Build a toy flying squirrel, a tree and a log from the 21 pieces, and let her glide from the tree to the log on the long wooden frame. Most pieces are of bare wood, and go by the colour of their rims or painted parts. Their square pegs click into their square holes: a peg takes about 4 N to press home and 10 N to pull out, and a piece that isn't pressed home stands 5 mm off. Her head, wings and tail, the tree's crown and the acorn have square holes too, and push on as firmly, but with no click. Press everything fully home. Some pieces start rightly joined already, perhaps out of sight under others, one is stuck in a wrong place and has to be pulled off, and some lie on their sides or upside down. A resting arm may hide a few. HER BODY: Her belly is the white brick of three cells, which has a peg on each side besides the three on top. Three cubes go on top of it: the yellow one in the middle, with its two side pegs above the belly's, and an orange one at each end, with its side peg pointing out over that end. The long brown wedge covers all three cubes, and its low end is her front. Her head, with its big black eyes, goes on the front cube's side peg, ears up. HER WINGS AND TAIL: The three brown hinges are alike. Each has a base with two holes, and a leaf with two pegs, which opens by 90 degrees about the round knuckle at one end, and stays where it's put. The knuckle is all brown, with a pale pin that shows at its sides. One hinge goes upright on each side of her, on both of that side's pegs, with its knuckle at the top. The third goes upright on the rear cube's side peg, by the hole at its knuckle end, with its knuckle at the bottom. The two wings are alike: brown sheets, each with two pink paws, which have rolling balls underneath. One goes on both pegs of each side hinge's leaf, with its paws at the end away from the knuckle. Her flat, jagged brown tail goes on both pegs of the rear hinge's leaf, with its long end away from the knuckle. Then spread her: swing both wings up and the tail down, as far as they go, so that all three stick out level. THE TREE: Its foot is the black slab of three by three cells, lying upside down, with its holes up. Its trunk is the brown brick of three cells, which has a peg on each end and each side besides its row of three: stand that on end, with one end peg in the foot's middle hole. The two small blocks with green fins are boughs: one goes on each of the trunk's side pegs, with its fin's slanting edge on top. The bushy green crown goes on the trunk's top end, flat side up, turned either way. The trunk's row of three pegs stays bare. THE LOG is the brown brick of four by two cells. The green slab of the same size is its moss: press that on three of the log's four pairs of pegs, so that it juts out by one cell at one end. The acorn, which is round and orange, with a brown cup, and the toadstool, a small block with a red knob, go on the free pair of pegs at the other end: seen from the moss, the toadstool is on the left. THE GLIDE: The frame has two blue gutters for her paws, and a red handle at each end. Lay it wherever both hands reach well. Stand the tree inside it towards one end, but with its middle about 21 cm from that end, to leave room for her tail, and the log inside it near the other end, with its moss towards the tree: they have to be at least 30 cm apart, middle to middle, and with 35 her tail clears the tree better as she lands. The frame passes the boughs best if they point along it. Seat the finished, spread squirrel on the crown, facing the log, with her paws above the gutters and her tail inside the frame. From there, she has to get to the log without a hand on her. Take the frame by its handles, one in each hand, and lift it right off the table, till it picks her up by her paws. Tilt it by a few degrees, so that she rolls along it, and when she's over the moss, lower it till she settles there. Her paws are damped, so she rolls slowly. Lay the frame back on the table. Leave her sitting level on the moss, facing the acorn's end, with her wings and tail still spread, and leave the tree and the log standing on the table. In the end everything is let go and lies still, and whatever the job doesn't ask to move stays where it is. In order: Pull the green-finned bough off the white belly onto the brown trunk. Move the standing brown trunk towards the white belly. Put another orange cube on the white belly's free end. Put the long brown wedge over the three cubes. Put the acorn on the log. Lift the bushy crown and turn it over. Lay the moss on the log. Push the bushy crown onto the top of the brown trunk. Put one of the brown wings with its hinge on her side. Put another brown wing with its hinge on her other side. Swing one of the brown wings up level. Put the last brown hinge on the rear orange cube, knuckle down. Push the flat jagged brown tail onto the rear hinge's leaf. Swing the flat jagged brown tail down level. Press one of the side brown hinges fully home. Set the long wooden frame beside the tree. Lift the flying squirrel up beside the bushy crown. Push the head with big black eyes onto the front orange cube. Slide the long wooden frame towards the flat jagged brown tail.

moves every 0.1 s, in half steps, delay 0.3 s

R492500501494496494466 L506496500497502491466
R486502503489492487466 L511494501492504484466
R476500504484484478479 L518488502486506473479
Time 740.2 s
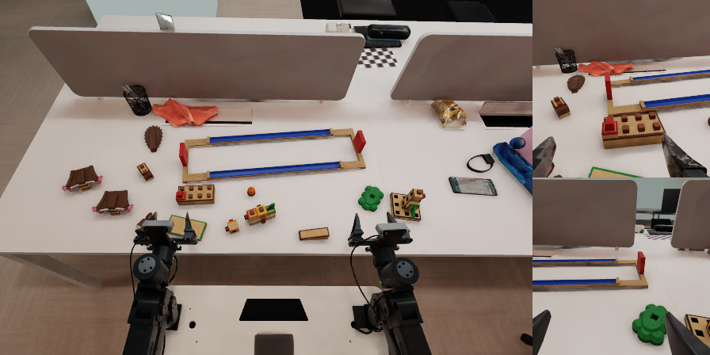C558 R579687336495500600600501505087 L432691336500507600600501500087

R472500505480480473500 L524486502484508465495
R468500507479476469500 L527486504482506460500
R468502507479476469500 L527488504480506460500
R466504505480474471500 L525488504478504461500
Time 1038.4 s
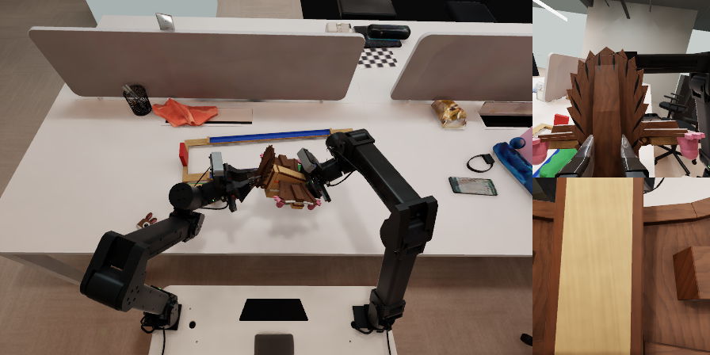C558 R518677348413539471479523595031 L496655348593474526521477405022

R498496501
R498496501
R498496501
R498496501
R498496501
R498496501
R498496501
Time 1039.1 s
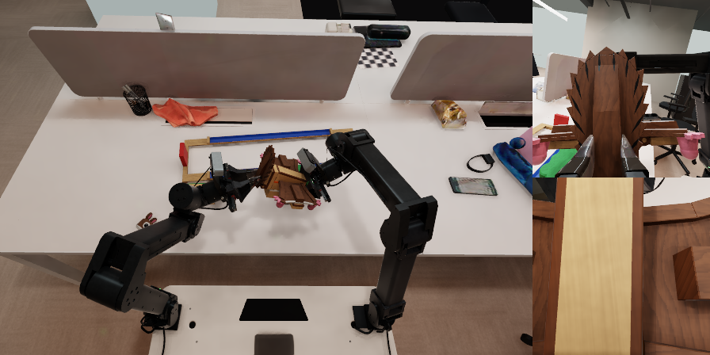C558 R518677348412539471478523595031 L496655348593475526521477405022

R498496501
hold
R498496501
hold
R498498501 L500500500500500500523
R498500501500500500490 L499500498500500500523
L500500500500500500519
R499508498500498494490
R499508498500498494490 L484502497
R499508498500500494490 L466506495
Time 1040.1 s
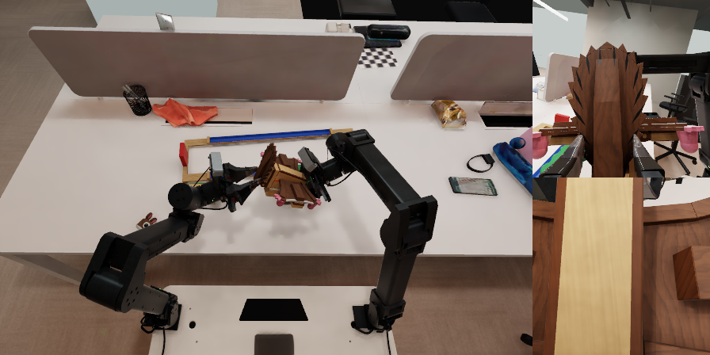C558 R517676348411535471478523595031 L496655348593475527521476405043

R501508497500500494490 L449490505494494502500
R504510501502500493490 L436470518488488502500
R504508501502500495490 L453476518488488502500
R504508501502500495490 L467472528480488503500
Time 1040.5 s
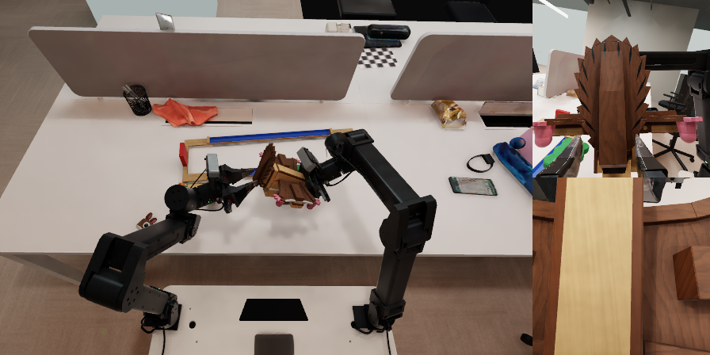C558 R517676348411535470478524594031 L491656348593476528522475406043

R504504499 L469460538473484503500
R502504493507498489490 L466452543466480501500
R499502490513498483490 L470458542460478501500
R496508489521498476490 L478464535458478502500
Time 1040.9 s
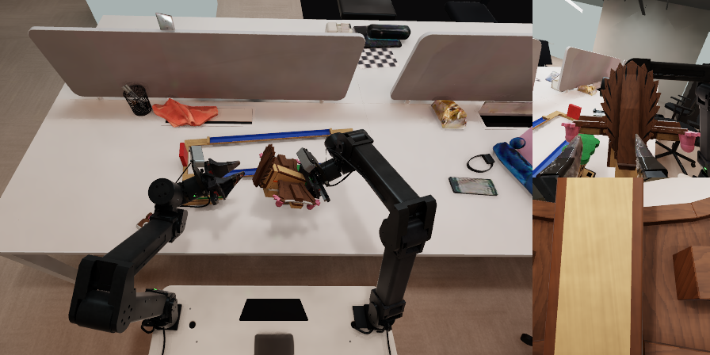C558 R517677348412537470478524595031 L483649352591482537530465411043

R494512489526500472490 L482468527458478502500
R496520499529506469490 L486476520459480503500
R494524508531510468490 L489480512458480506500
R496522520532514470490 L497486503458482508500
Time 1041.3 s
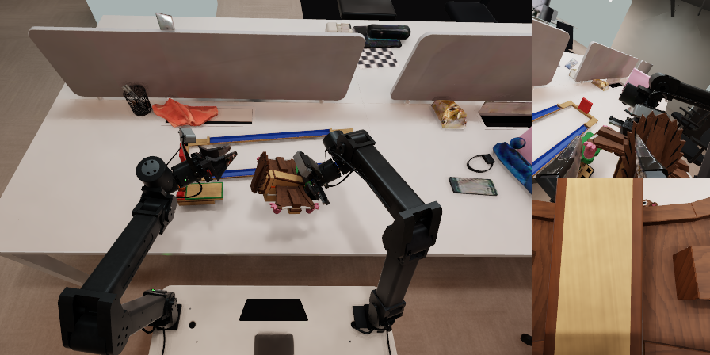C558 R517677345419552474479515597031 L478641358585494552540445427043

R496520527535516473490 L501492497458482508500
R496516533536520477490 L504500492460484512500
R495512540537524479490 L507506489460484514500
R493506547538528483490 L512516485462486519500
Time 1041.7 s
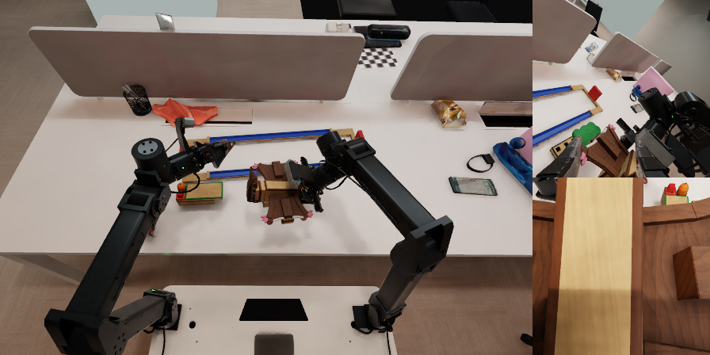C558 R516681345429570490486500599031 L478637359579512560550431448043

R494500551540530486490 L513520483463486521500
R495494554539532491490 L514524478465488527500
R494490557540534495490 L517526475465488529500
R496486556541536497490 L518532473471490531500
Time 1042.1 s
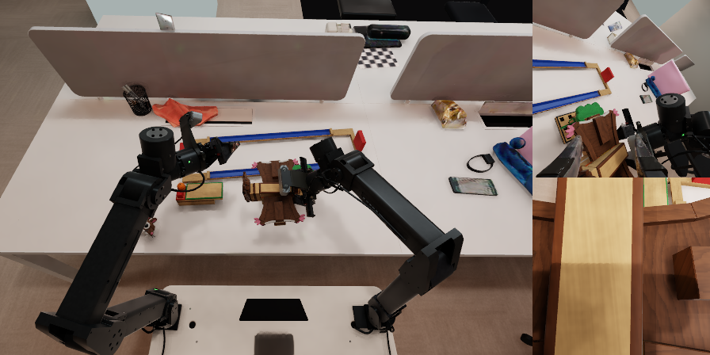C558 R515684349438578510496484599031 L480637356573532560559426467043

R496480556542538500490 L517534471474492534500
R498474556542538505490 L523534475479496537500
R499470553539536508490 L525530481484498535500
R501468546532532508490 L519526487491498529500
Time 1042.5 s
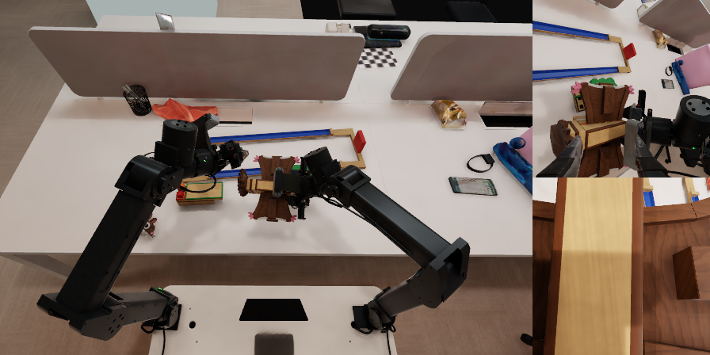C558 R514685354447576537512463592031 L486642350561559553575435486043

R502468542530530509490 L513518494494498521500
R502468537529528511490 L514512497499498515500
R504468537529526511490 L513510500500500513500
R506466536527526510490 L511508501499500511500
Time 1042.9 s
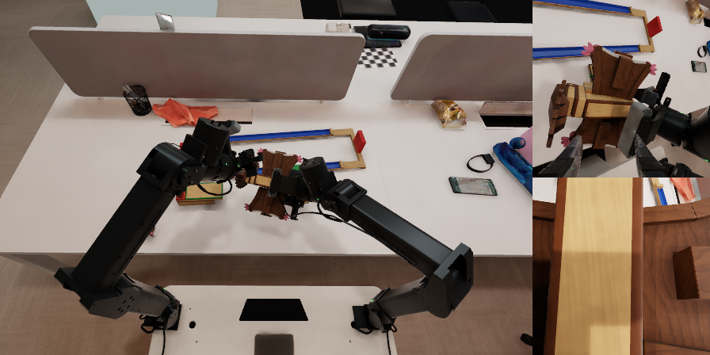C558 R514684357452569554525451584031 L491647347549573547586449490043

R505464534524522509490 L507504502501498508500
R509466533528530514490
R513468532534538518490 L499498504
R515470531534540520490 L498498505
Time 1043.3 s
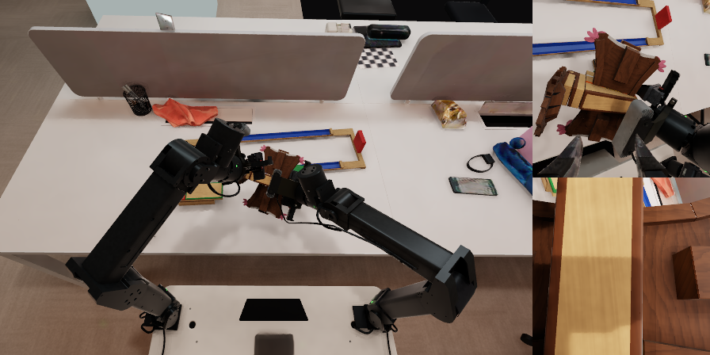C558 R514684359456564563532446577031 L494649346545577545589455489043

R517468530534538520490 L498498505
R514462529527530516490 L498498505
R511460526521522512490 L498498505
R508460525517516511490 L499498503
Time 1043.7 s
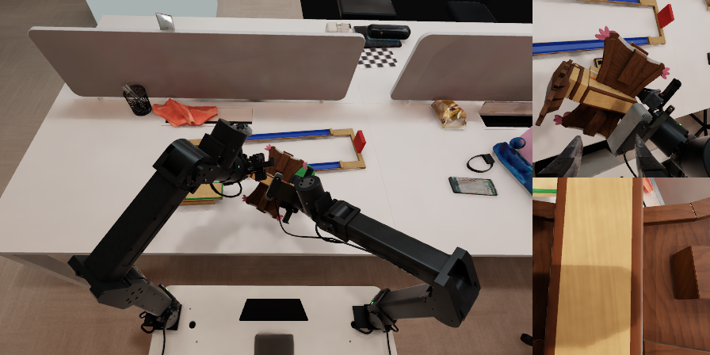C558 R516686359462554575545440566031 L494649346544577546589455490043

R510462524516514509490
R510464522516514509490
R510466522516514509490
R509470520513512506490
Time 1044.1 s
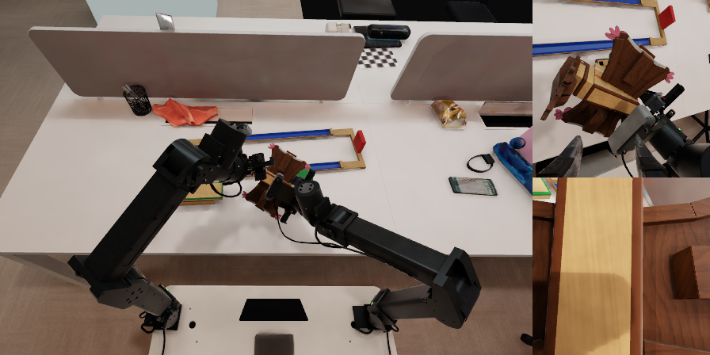C558 R516686359463551578548439563031 L494649346543577546589456490043

R506482513508508504490
R504492507503506501490
R501492504
R499494503
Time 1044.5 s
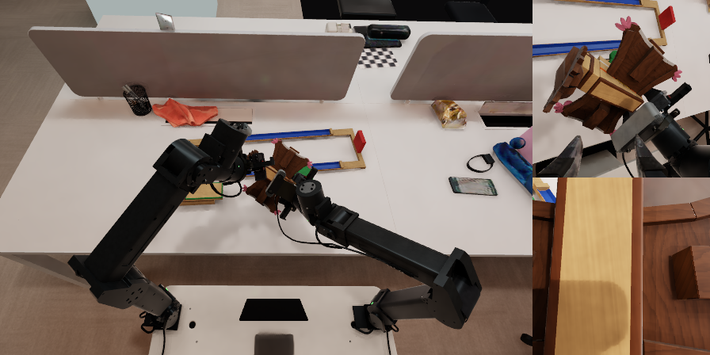C558 R517682361466546582553437557031 L494649346543577547589456490043

hold
hold
hold
hold
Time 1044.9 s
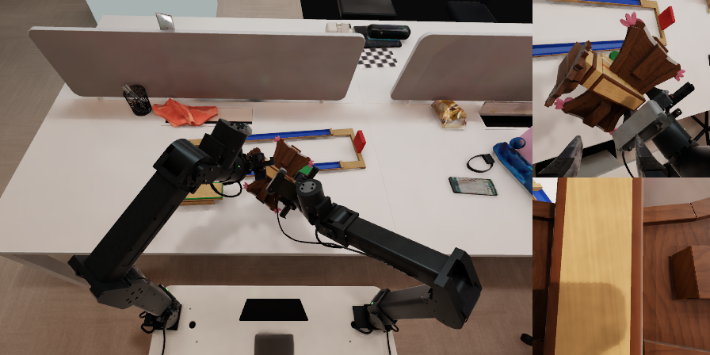C558 R517681362467545583554437556031 L494649346543577547589456490043

hold
L506514513500500500460
L510528524500500500460
L513538532500502500470
L515538533500502500490
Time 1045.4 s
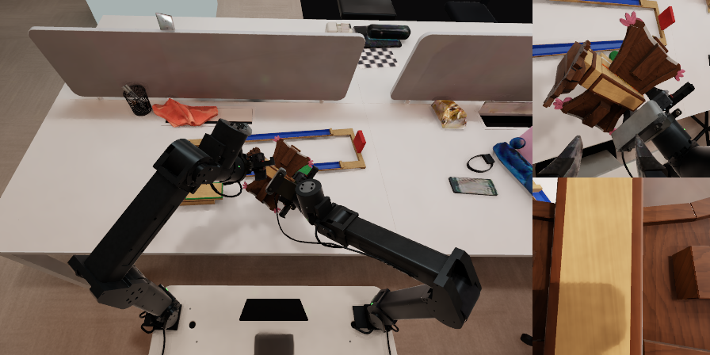C558 R517681362467545583554437556031 L494649347544577547589456490030

L517534532
L517536530
L489524542
L465512552
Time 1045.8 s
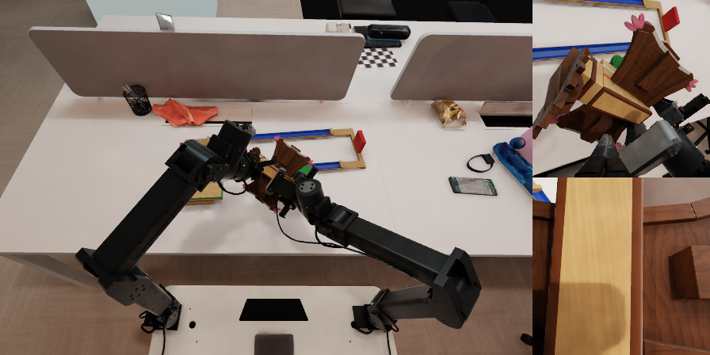C558 R517681362467545583554437556031 L497656352543577547589456490000

L459504546
L462502543
L457502547
L458510550
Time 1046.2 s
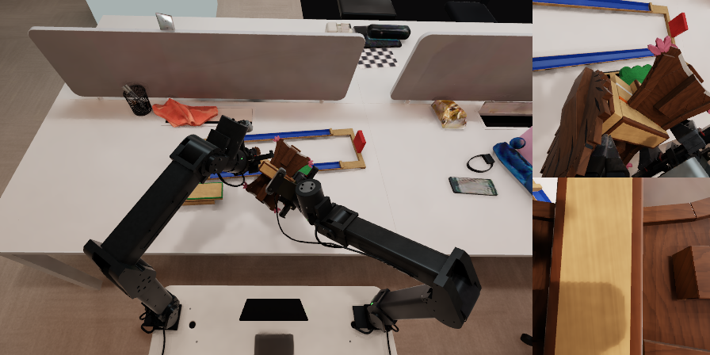C558 R517681362467545583554437555031 L492660361543577547589456491000

L466516548
L476518540
L481520536
L489522536
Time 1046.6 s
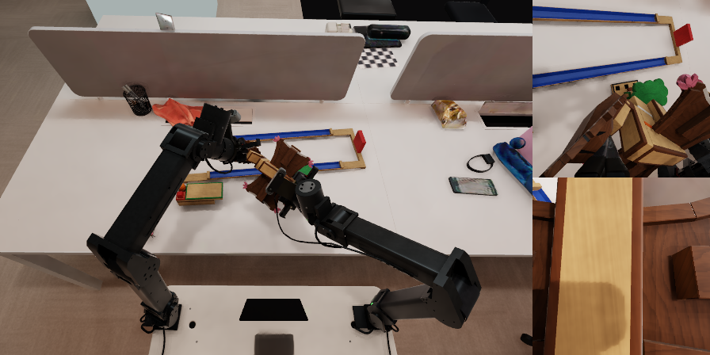C558 R517681362467545583554437556031 L485661370544577547589455490000

L491524537
L496524533
L499520528
L501518523
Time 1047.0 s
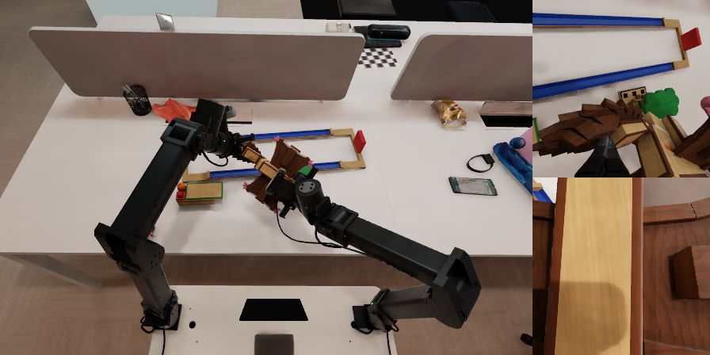C558 R517682362467545583554437556031 L482665377544577546589455490000

L500510513
L501508510
L501510510
L504514511
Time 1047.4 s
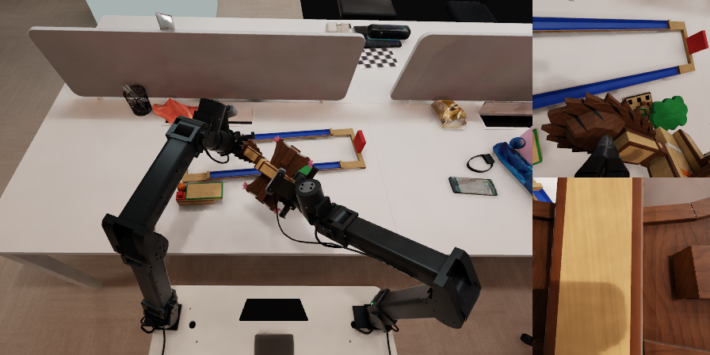C558 R517682362467545583554437556031 L483669381544577546589456490000

L503514509
L503512509
L503514509
L500510506
